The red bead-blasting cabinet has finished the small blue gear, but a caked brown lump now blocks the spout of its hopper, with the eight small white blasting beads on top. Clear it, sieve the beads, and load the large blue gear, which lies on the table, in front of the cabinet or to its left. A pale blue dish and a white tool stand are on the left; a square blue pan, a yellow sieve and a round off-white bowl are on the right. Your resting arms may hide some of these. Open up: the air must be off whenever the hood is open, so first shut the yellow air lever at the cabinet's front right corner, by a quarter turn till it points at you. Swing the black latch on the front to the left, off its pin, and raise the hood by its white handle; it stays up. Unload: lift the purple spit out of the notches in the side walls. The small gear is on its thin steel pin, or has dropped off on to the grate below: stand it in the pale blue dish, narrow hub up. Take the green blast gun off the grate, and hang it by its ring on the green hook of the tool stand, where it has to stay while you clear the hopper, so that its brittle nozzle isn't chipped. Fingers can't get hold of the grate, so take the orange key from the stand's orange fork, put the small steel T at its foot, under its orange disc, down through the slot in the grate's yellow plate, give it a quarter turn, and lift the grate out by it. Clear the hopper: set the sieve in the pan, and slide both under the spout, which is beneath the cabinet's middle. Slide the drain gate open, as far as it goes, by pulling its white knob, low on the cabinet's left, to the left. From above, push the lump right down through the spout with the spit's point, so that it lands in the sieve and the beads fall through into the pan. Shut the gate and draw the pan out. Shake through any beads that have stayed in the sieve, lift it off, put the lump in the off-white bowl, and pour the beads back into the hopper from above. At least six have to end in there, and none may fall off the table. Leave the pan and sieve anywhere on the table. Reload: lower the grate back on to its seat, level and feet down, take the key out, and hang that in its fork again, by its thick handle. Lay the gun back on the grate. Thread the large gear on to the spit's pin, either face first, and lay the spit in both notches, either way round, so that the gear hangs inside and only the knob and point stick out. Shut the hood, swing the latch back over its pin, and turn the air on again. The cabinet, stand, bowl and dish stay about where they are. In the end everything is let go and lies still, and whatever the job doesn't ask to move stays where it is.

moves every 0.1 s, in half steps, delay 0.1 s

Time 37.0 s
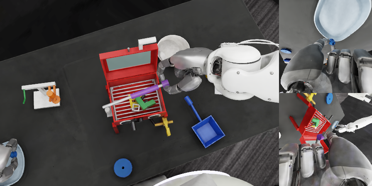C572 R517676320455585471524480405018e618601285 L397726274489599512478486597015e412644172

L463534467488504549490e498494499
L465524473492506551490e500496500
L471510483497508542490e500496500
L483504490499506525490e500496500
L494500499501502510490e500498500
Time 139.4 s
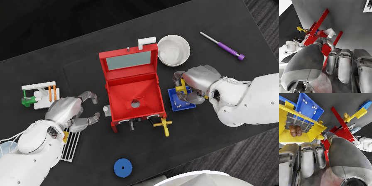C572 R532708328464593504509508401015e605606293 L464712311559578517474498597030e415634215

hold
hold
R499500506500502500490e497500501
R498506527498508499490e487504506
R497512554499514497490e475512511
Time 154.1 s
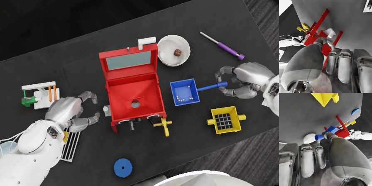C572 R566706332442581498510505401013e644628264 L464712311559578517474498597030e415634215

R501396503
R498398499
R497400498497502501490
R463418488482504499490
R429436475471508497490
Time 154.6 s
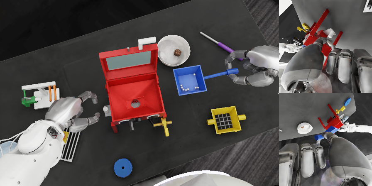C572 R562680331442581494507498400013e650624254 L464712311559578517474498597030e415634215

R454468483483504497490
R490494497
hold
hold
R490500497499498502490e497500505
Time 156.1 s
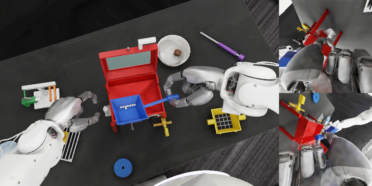C572 R519680309437568463519467408013e627607280 L464712311559578517474498597030e415634215

R509524508499512481490e438424511
R523518520504516481490e447430500
R529512526505516484490e457442494
R527506525505512487490e468456491
R518500517505508491490e481474493
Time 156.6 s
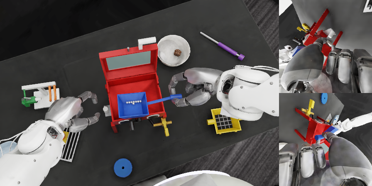C572 R525685314444578472501467406013e614592282 L464712311559578517474498597030e415634215

R506498506e495490497
hold
hold
hold
hold
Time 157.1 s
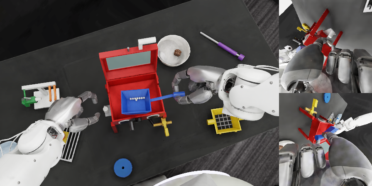C572 R526685315445579474499468405013e612590282 L464712311559578517474498597030e415634215

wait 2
R499506502484500500490
R500510504468500500490
R499510502465498501490
R499512502466498499490
R498512503466498499490
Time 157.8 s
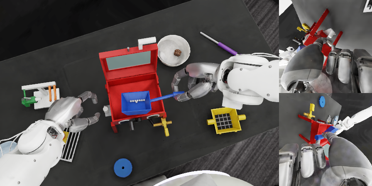C572 R526687316445570454499445417013e610593284 L464712311559578517474498597030e415634215

R498510503466498499490
R500510504466500499490
R500510504465500496490
R500510504467500497490
R497508505469500498490
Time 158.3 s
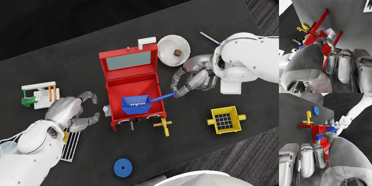C572 R526690317447553434498421439013e604598290 L464712311559578517474498597030e415634215

R499508506471500497490
R498510503474498497490
R498510503476498498490
R500508504476500498490
R501504503476500498490
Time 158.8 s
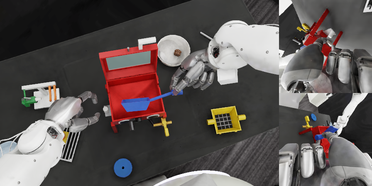C572 R526692319448536423496408460013e597604294 L464712311559578517474498597030e415634215

R499504502479500497490
R498504503480500498490
R498502503479498500490
R497500501488498500490
R498500499
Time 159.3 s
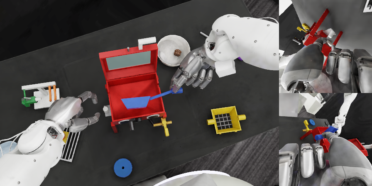C572 R526692320449523417494403476013e592609297 L464712311559578517474498597030e415634215

hold
hold
hold
hold
R499480497513500501490
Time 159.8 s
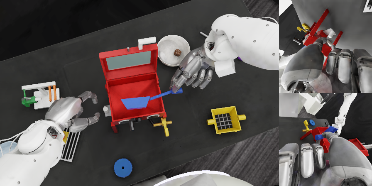C572 R526692320449523417495403476013e593607296 L464712311559578517474498597030e415634215

R499460497529500503490
R501452503534502506490
R501452503533502503490
R499452502533500503490
R499452502532500505490
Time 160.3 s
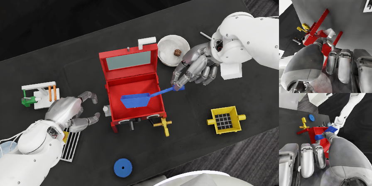C572 R526681320448545428497414449013e601597290 L464712311559578517474498597030e415634215

R499474502519502504490
R499494502
hold
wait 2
R532476512515498502490
R565454524532496505490
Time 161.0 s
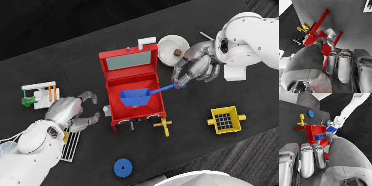C572 R529676321448553434498422438013e609593284 L464712311559578517474498597030e415634215

R571446529537498508490
R571446529537498508490
R571446529536498505490
R570446527536498505490
R570446527537498508490
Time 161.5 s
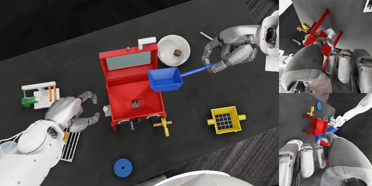C572 R549661329446571455504449414013e629594270 L464712311559578517474498597030e415634215

R569446528537496508490e586582443
R538468515520498505490e551564472
R505492503
hold
hold
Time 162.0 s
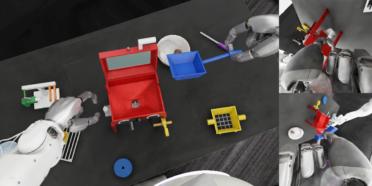C572 R557655332444576466507463407013e641603262 L464712311559578517474498597030e415634215

R501504503e499498502
R500516512502504501490e496500507
R500532523503508502490e492500514
R502548533505508503490e488502521
R503564539508510502490e485504526
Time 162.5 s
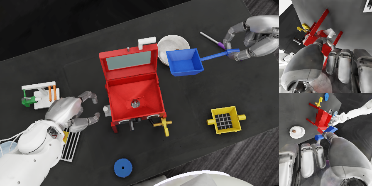C572 R558661337441576471503466406013e639603265 L464712311559578517474498597030e415634215

R508580539511510502490e483508529
R510588536513508501490e481512533
R513598530513508501490e479518536
R515604522516504500490e478524538
R515608511519500499490e478530538
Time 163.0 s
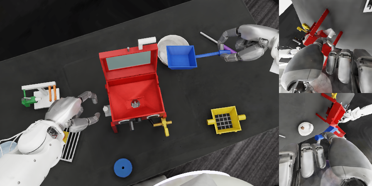C572 R561686346439578486496479402013e634608273 L464712311559578517474498597030e415634215

R515608497519496499490e479536536
R516606484518494497490e481540533
R513600473518492497490e482542527
R512592463517488498490e484544523
R512582456514488499490e487542518
